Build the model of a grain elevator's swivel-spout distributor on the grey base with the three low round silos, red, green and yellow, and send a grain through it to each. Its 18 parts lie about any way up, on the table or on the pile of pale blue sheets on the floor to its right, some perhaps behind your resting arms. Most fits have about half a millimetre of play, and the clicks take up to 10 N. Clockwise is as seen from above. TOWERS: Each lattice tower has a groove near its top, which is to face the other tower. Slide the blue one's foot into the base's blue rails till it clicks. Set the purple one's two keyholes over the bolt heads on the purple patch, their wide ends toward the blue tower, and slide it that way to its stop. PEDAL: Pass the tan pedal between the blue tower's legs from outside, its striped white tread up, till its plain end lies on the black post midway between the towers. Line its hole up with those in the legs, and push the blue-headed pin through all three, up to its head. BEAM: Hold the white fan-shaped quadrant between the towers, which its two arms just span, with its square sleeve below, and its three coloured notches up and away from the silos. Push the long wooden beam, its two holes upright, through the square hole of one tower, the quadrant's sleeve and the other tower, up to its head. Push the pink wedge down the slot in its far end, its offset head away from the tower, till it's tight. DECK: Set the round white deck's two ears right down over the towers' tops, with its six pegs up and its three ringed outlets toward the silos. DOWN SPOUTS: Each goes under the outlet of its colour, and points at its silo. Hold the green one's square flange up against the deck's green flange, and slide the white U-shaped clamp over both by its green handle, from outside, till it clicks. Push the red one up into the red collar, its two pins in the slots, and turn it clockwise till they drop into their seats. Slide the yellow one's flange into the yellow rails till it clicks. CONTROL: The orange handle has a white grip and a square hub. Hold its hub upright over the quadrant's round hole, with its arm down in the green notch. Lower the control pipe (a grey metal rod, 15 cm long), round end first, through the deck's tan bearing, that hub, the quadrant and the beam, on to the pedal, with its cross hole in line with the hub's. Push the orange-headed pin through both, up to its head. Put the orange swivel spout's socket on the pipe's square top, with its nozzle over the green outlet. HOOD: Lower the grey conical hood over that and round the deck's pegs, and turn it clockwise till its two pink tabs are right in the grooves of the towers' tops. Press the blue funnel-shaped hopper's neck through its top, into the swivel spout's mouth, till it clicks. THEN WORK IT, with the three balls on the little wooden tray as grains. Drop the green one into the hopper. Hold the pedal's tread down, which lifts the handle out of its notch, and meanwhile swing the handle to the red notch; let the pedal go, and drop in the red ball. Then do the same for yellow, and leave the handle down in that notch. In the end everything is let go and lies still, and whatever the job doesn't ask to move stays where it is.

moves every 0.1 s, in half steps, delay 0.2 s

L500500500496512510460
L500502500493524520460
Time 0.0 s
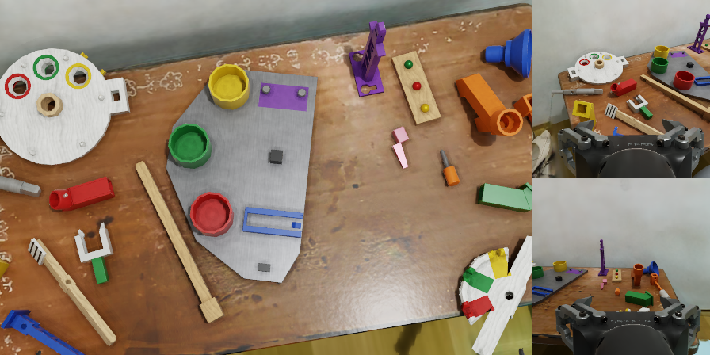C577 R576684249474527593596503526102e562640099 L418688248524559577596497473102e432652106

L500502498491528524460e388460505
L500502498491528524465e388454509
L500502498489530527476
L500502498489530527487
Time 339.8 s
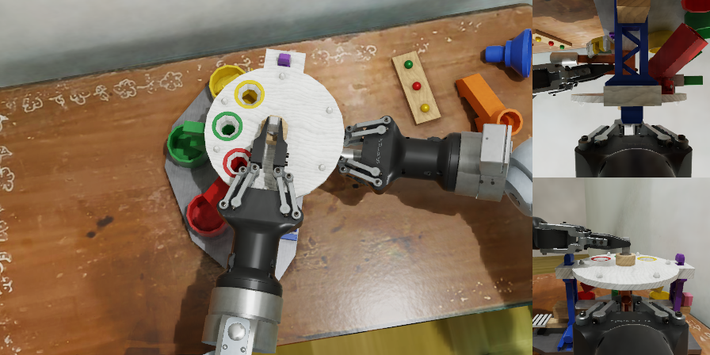C577 R502692304403520517517499599014e611633221 L497671307513510599401500513013e400662207

hold
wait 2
R498502500500498500514 L500500500500500500515
R498500500500498500514 L500500500500500500515
R500500500500500500512 L500500500500500500511
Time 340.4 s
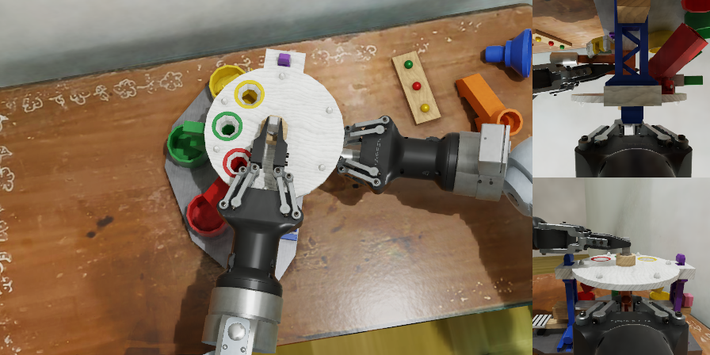C577 R502692304403520516517499599015e611634221 L497671307513510599401500513015e400662207

R502496500
R502496500
R502496500
R504496500
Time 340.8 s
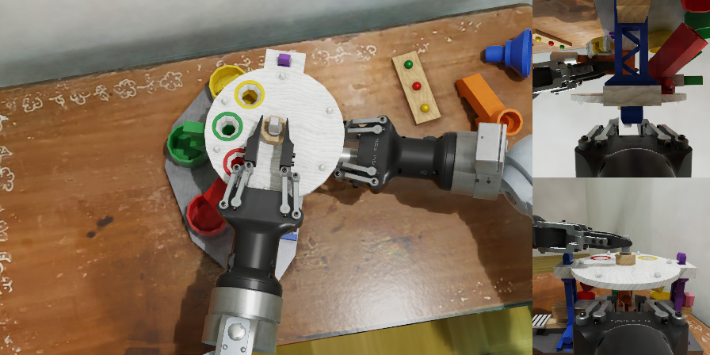C577 R501692304403520516516499599027e611634221 L497671307513510599401500513027e400662207

R524494497 L497488480
R544492494 L496478462
R566488493 L484476465498512500500
R574484492 L475478477498526500500
R552488496 L470482493500518502500
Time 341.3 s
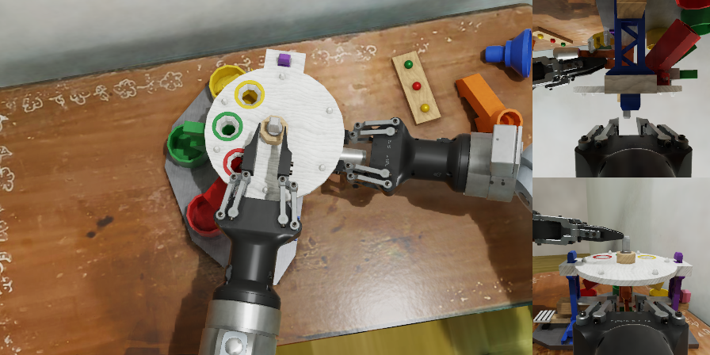C577 R507691303403520516516499599027e613632219 L497668303515510598401500515027e397661205

R552490498500508500500 L472476495500518502500
R562486491500514502500 L471476489498528500500
R554490493500512500500e530494455 L464478496500520500500
R552498490500518500523e531494444 L468478494502518500500
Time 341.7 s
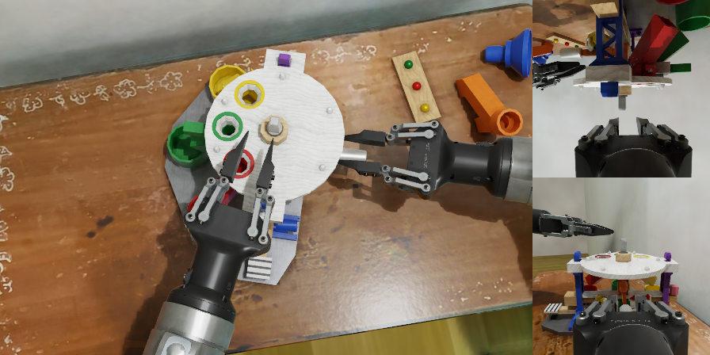C577 R518689302404520519519499598027e618629214 L492665300532512594405500532027e383650201

R558496491500528502523 L469478487500526500500e442424457
R557504485498524500517 L464480494500520502500
R553504483500522502505 L464478492500518502500
R561504487500526502500 L467480484498524500500
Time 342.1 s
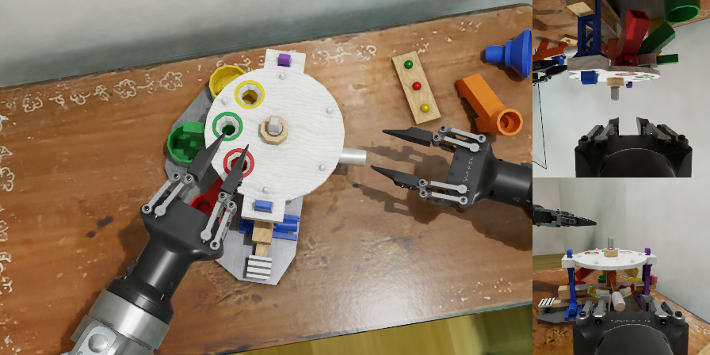C577 R530689302408521534534499594047e625626203 L486661298547512588412500547027e370634194

R563510485498524500500 L462480492500520502500
R559510485498524502500 L461480490502520502500
R563514485500528502500e517486447 L459480484500524502500
R561518483498524500500e514488451 L453484490500520502500
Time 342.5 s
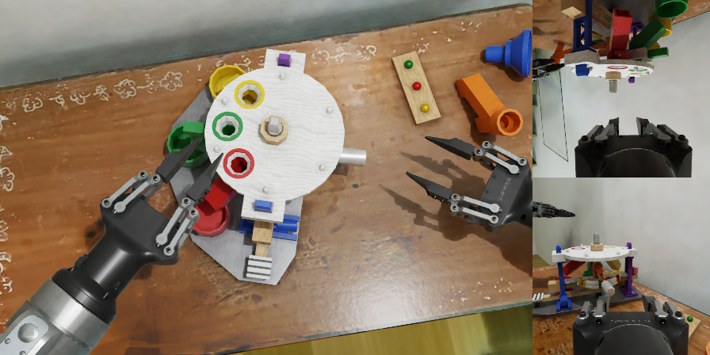C577 R542690300416520550550499586050e630622194 L481658294561513578421500561027e363621186

R559518487498524500500 L453480490500520502500
R568514495500530502500 L451480482500524502500
R556516491498524500500 L453480490500518502500
R554522491498526500500 L449482486500522502500
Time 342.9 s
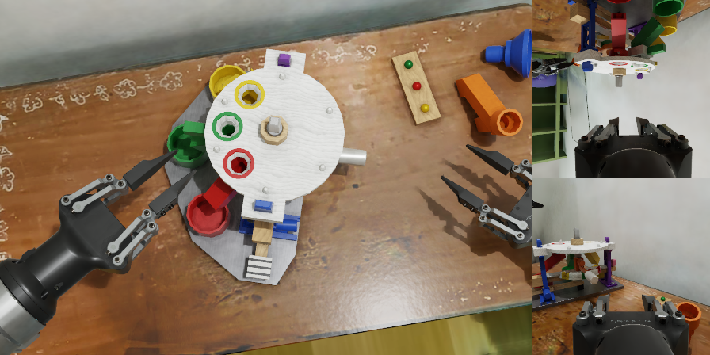C577 R555693299427520565566499575050e632619186 L474654289574513566434500575027e360609180

R556518499500530502500 L449478478500526502500
R540520494498522502500e501504476 L448484493502516502500
R530516501498520500500e499510480 L474492501
R530512509500524500500 L490498504
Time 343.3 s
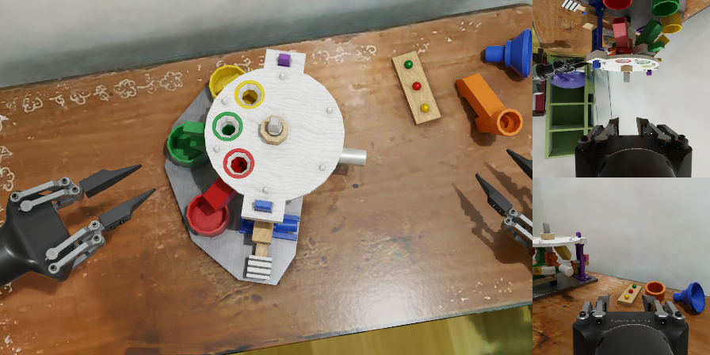C577 R566697299441520578580499561050e633617182 L465650285584514552447500585027e359602175

R522512507500520502500 L496498502
R512508503500514502500 L496498502
R508506508500512502500 L496498502
R502504510500512502500 L496498502
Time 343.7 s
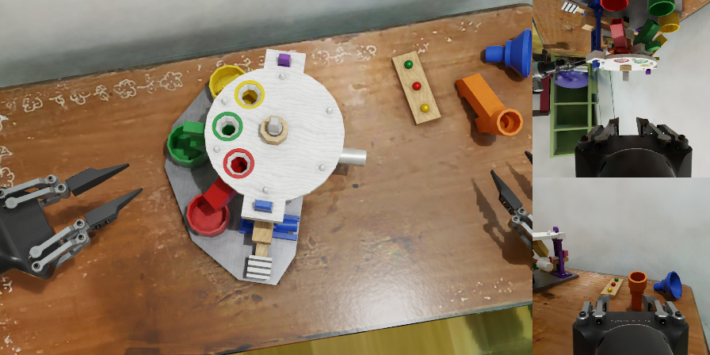C577 R573700301453521586588499548050e633619180 L464650285585514551449500586027e359601175

R500504510500512502500 L496498502
R500502510500510500500e496518490 L498498502
R500502510500508500500e495518488
R502500510500510502500
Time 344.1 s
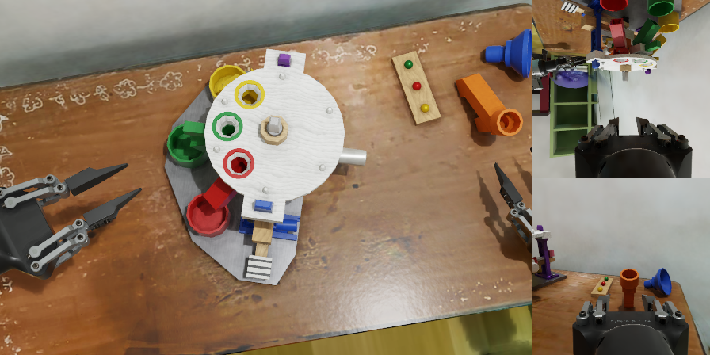C577 R574701303461521590592499540050e632621180 L463650285585514551449500586027e359601175

R502502508500510502500
R498500504
hold
hold
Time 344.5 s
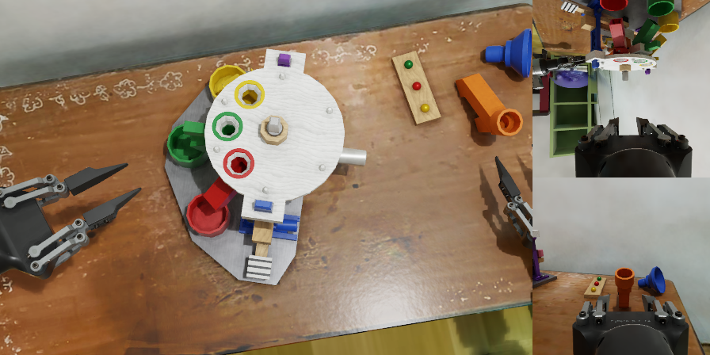C577 R575702305467521592594499534050e631624179 L463650285585514551449500586027e359601175

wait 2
R489508525
R480518549
R486508541
R494502538
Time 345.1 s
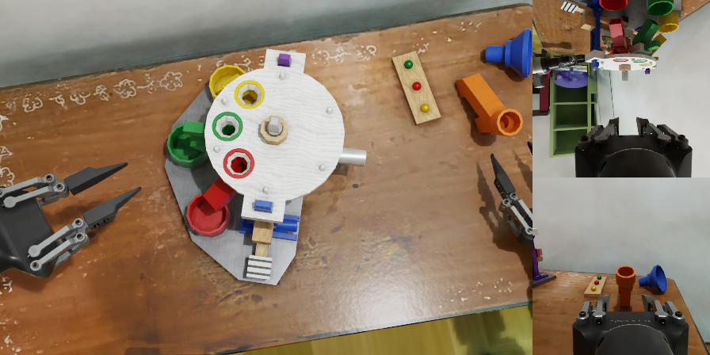C577 R573704307467521592594500534050e630626180 L463650285585514551449500586027e359601175

R492506538
R492500532
R495500528e488524503
R495502528e486526501
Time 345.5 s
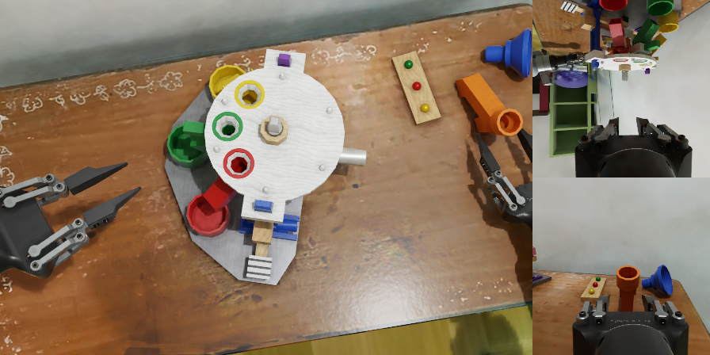C577 R571706315467521592594500534050e627632184 L463650285585514551449500586027e359601175

R493504524
R497504520
R499502512
R499498512
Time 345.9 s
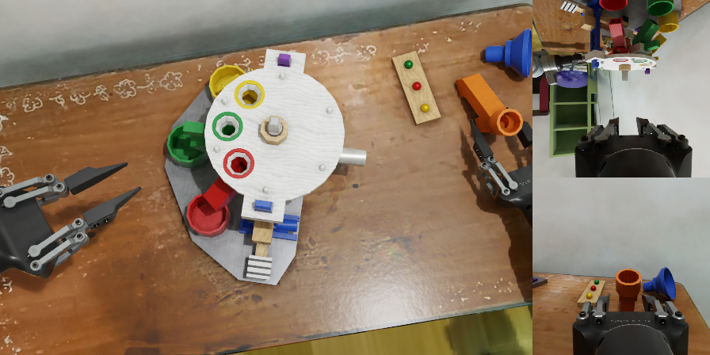C577 R569707319467521592594500534050e625637185 L463650285585514551449500586027e359601175

R499500514
R497500518
R497500518
R497500514
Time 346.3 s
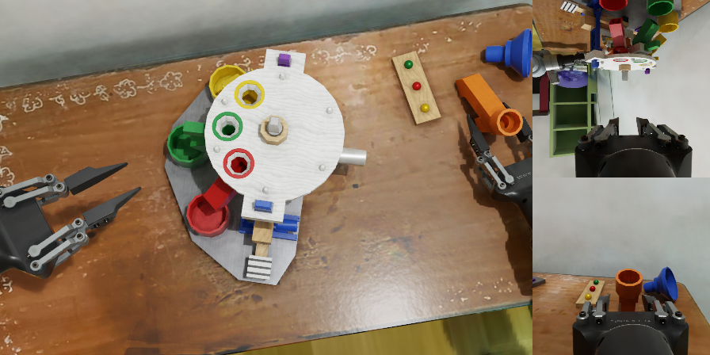C577 R568707321467521592594500534050e624638186 L463650285585514551449500586027e359601175

R500498508500500500460
R502498504500500500460
R502496504500500500460
R502496504500500500476
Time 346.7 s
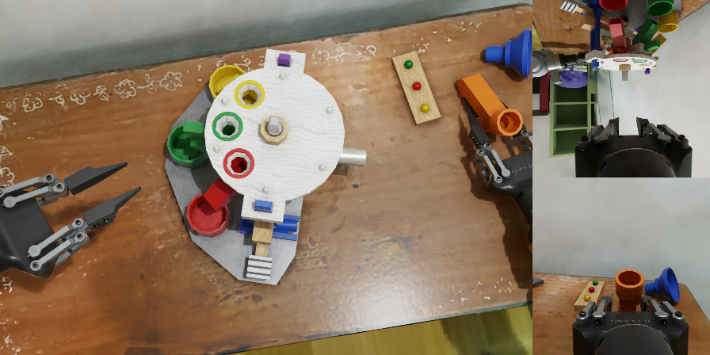C577 R568708323467521592594500534032e623639187 L463650285585514551449500586027e359601175

R502496504500500500475
R502498502500500500475
R502498502
R502496502
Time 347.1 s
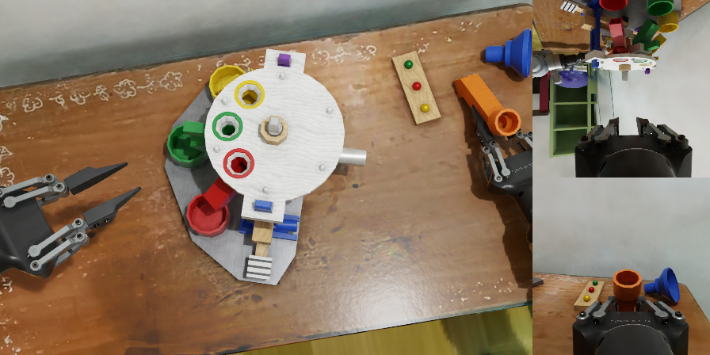C577 R568708323467521592594500534025e624639187 L463649285585514551449500586027e359601175

R502496502
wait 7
R500472500
R500444500
R482420491502486500490
R457414478500470498490
R445412475500464496490
R439408477500464496490
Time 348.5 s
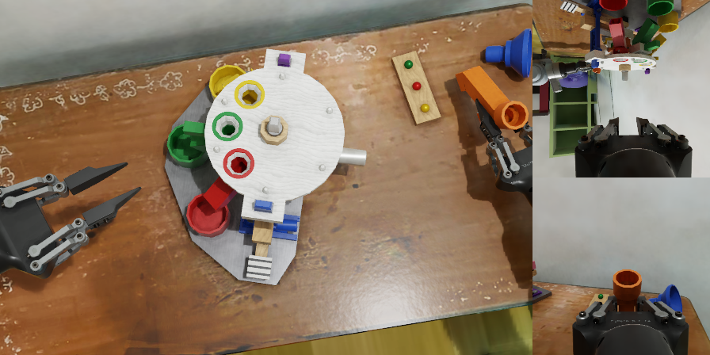C577 R565697322460522589591500541025e627632186 L463649285585514551449500586027e359601175

R429412481500464494490
R425414486500464494490e504484504
R417416490500464494490e499498512
R418418494500468494490
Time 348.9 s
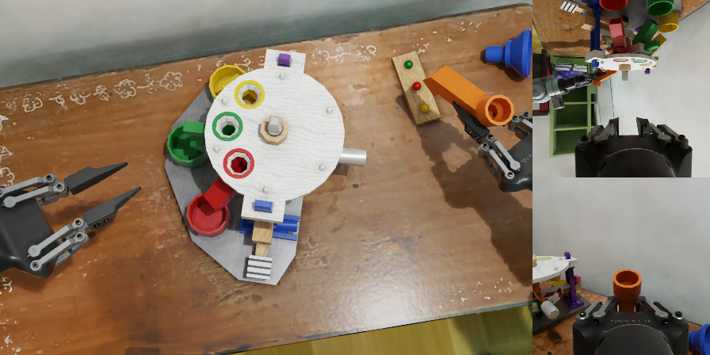C577 R552681316439526575577498563025e631623186 L463649285585514551449500586027e359601175

R410424494500468494490
R404426495500466492490
R414440496498470492490
R426448500500476494490
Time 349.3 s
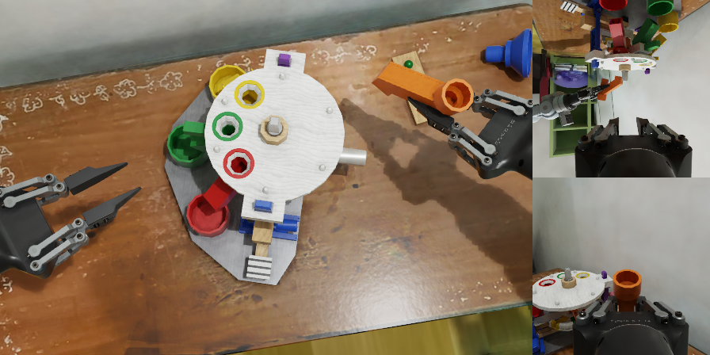C577 R535667313424531557560497580025e630624191 L463649285585514551449500586027e359601175

R432460499498478494490e474524549
R430470497498478492490e469526554
R430468497498478494490
R430472495496478494490
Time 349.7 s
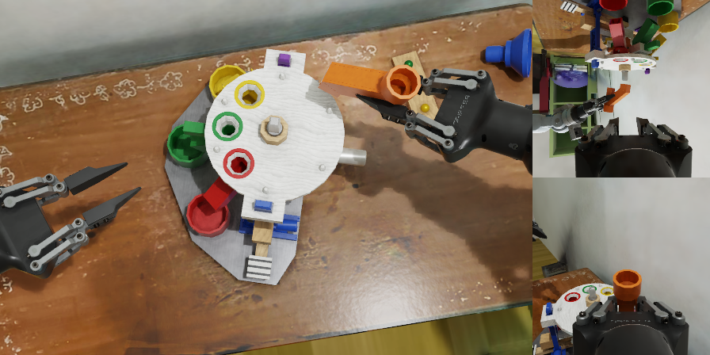C577 R519659311417537542543496590025e625627201 L463649285585514551449500586027e359601175

R430484493496478490490
R427492489495478488490
R431494489496478490490
R460496496498488496490
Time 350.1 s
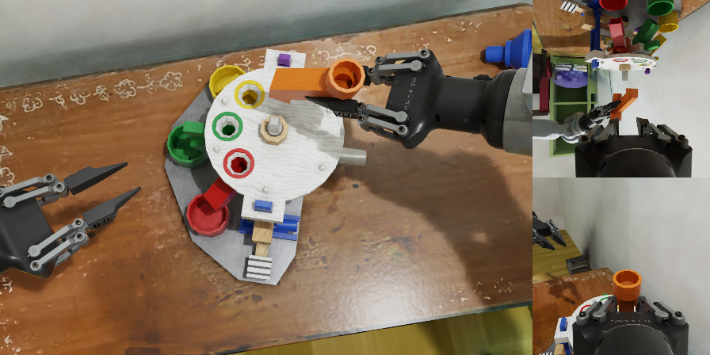C577 R505655309414544526528497596025e619629212 L463649285585514551449500586027e359601175

R472508499498492496490
R472520495496492494490
R466518492496490494490
R474516493498492496490
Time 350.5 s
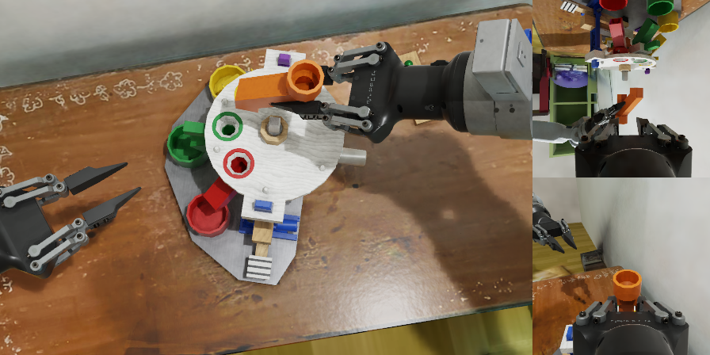C577 R497655307414548517519499598025e614629220 L463649285585514551449500586027e359601175

R486510499
R490514500
R492516502
R490518502e498494506
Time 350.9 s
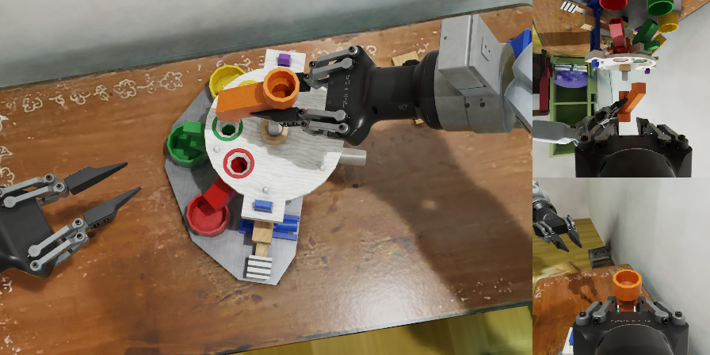C577 R492657306414550513514500599025e611629224 L463649285585514551449500586027e359601175

R490520502e498492506
R492520504
R494518504
R494512502
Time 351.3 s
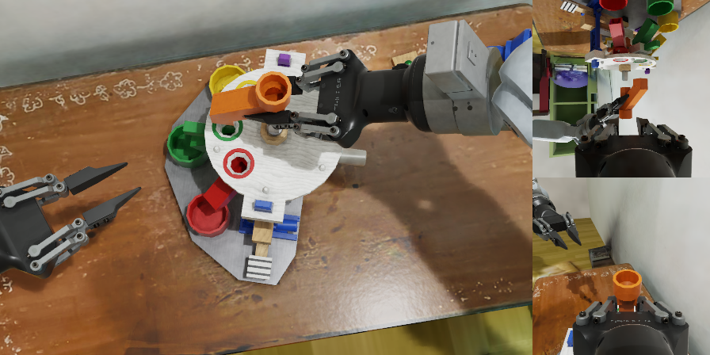C577 R491660306414550512514500599025e611628225 L463649285585514551449500586027e359601175

R498508502
R500508502
R500506502
R498506500
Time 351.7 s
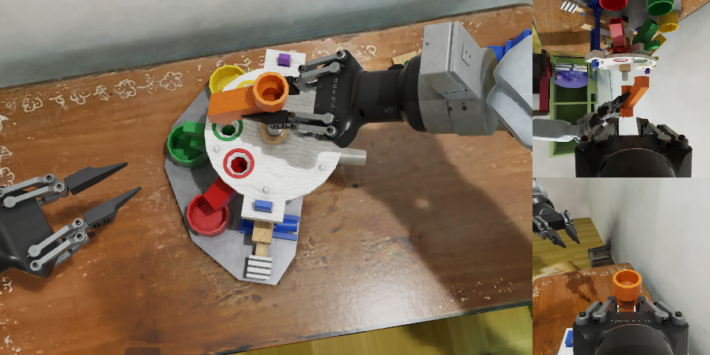C577 R490661306414549513514499599025e610628225 L463649285585514551449500586027e359601175

R500506500
R500506500
R498506500
R498506500
R500506500
R500506500
R498506500
R498506500
R500512498
R502516496498502498490
R502516496
R502514496
R502516498
R502516498
R502516500
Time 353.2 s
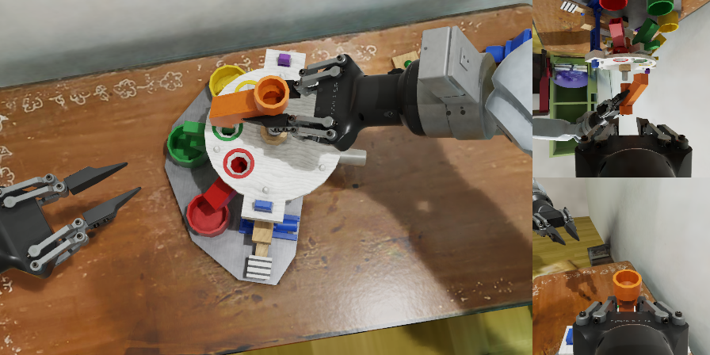C577 R490662306414550513515500599025e610629225 L463649285585514551449500586027e359601175

R502514502e502492502
R502512502e502490504
R502508504
R502506504
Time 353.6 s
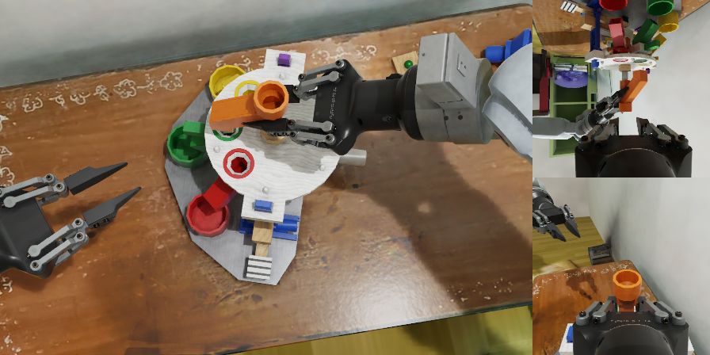C577 R490664305414550512515500599025e611629225 L463649285585514551449500586027e359601175

R500504502
hold
hold
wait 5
R500506500
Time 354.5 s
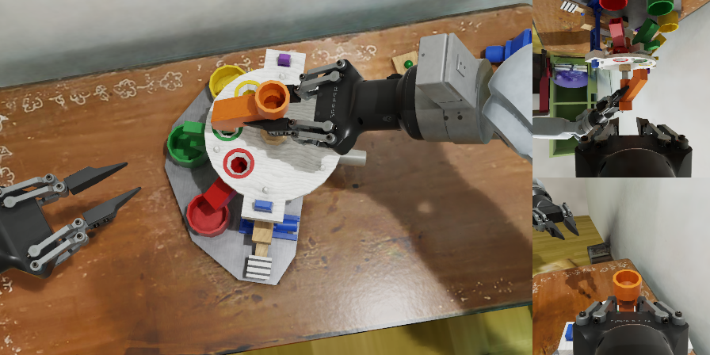C577 R490665306415550513515500599025e611628225 L463649285585514551449500586027e359601175

R500510500
R502514500
R502518500
R500512502
R500512502
R500514502
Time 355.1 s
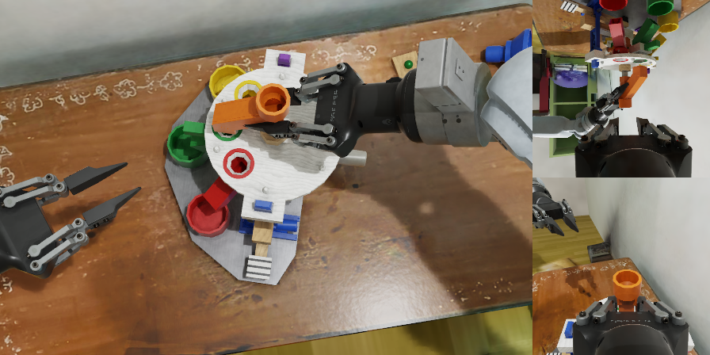C577 R491667306414550513515500599025e611629225 L463649285585514551449500586027e359601175

R502516500
R500512500
R500510500
R502510500
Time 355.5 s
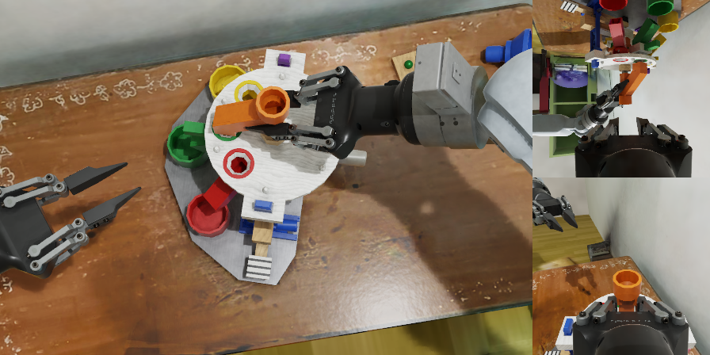C577 R490669306414550513515500599025e611629225 L463649285585514551449500586027e359601175

R502508500
R502506500
R502504502
R502504502
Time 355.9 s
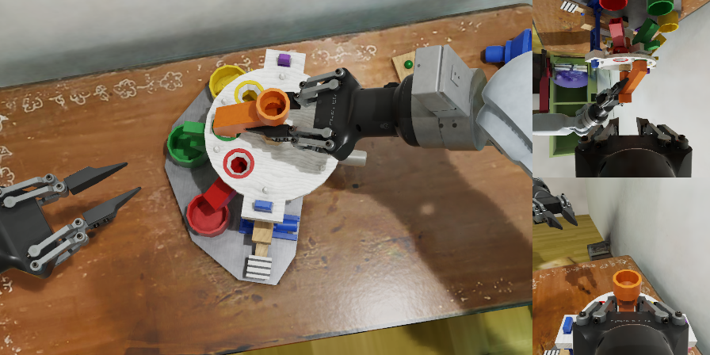C577 R490670306414550513515500599025e610630224 L463649285585514551449500586027e359601175

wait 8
R500502500500500498523
R500502500500500498523
R500500498500500500521
R496492500500500502507
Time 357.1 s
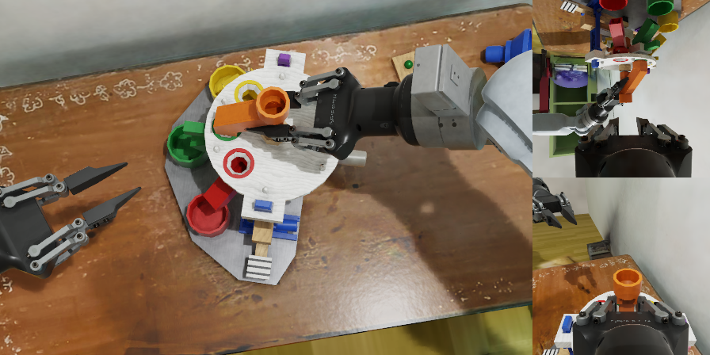C577 R491671306415551513515500599034e610630225 L463649285585514551449500586027e359601175

R496492500
R496492500
R496490500
R496490500
R524476495
R552460492
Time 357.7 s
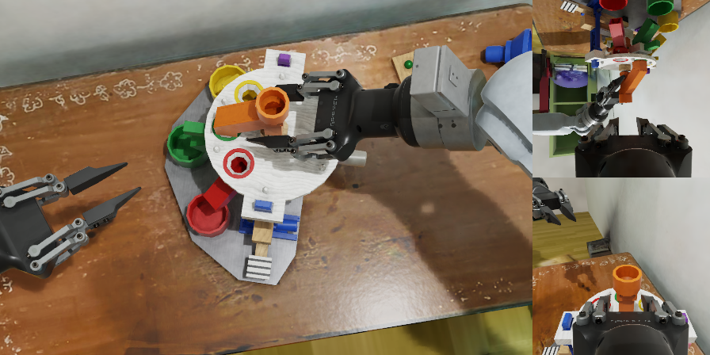C577 R491671306415551513515501599047e611629224 L463649285585514551449500586027e359601175

R570456495
R566456493
R542472494
R541488480502506500529
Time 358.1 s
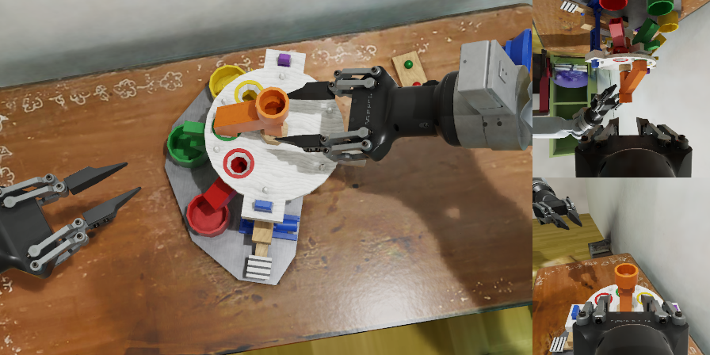C577 R501665304415551512515501599047e616626220 L463649285585514551449500586027e359601175

R548500462500510498529
R562508453498512496520
R536506464498506498505
R538508466498506498500e526492449
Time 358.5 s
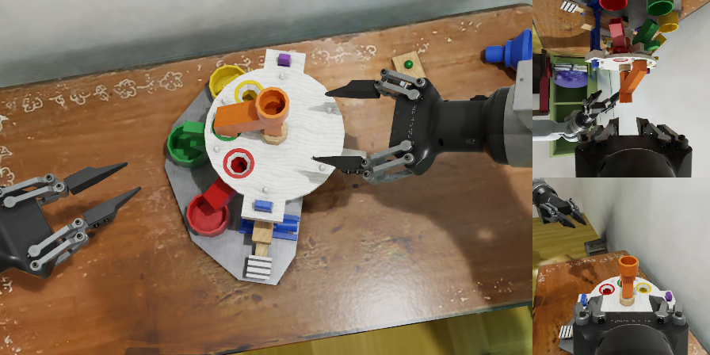C577 R511663300416552517520500598073e623622211 L463649285585514551449500586027e359601175

R548510460498510498500
R562514455498514498500
R538510464498508498500
R538512466498508498500
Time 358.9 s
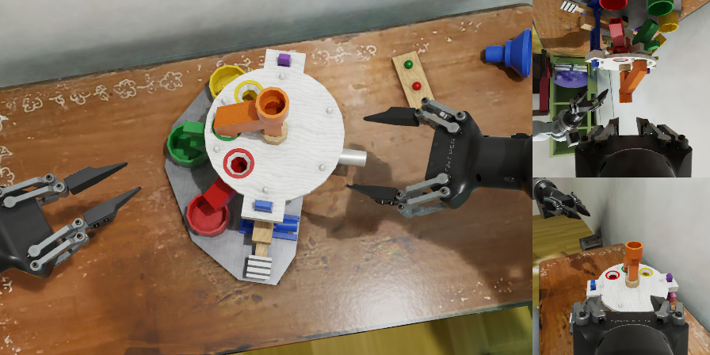C577 R520665293418553522527501596075e629619200 L463649285585514551449500586027e359601175

R546512462498510498500
R560520455498512496500
R538514466498508498500
R538518466498508498500
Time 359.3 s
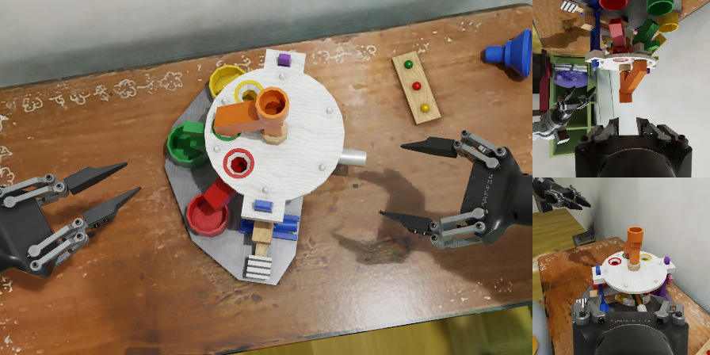C577 R530667287421554527534502594075e633612188 L463649285585514551449500586027e359601175

R546520462498510498500
R560528453496512496500
R538520466496508498500
R538522466496508498500
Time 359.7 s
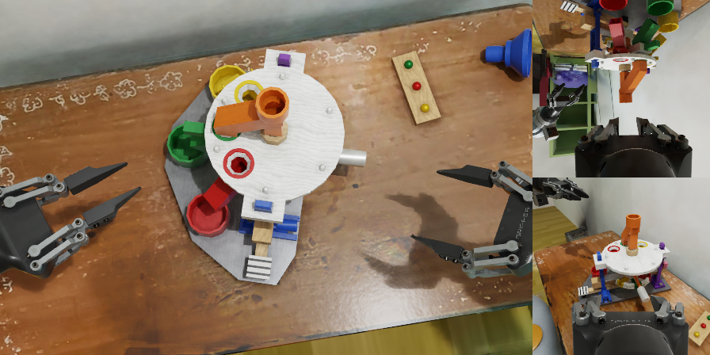C577 R539670280424556533541502591075e636604179 L463649285585514551449500586027e359601175

R546522464498510498500
R560532455496512496500
R538522466498508496500
R539524468498508496500
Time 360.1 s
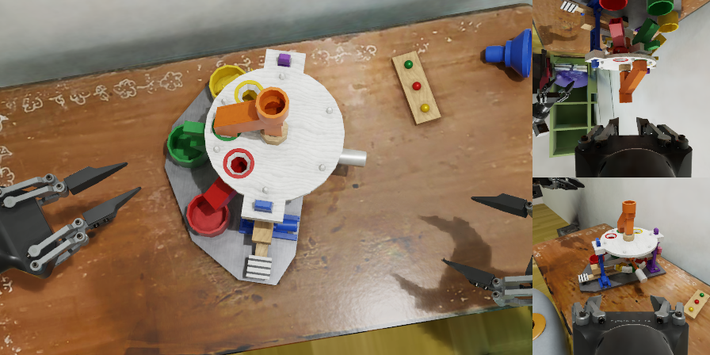C577 R548674274427557537547502588075e637595171 L463649285585514551449500586027e359601175

R546526466498510498500
R560536459494514498500
R541526470496510498500
R541528472496508498500e494462496
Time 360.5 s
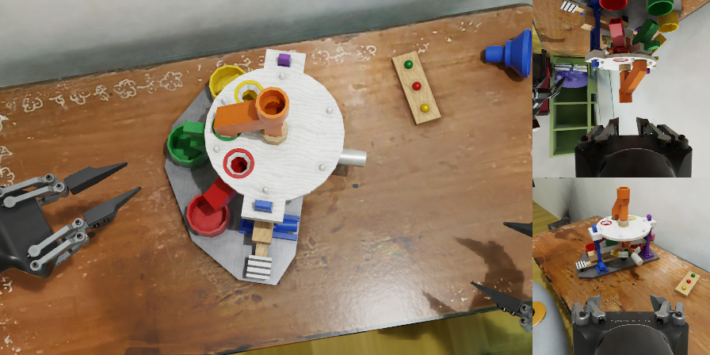C577 R557679268431559542553502585075e636586165 L463649285585514551449500586027e359601175

R547532470498510498500e494460498
R562542463496514494500
R543530470496508496500
R541530474496508498500
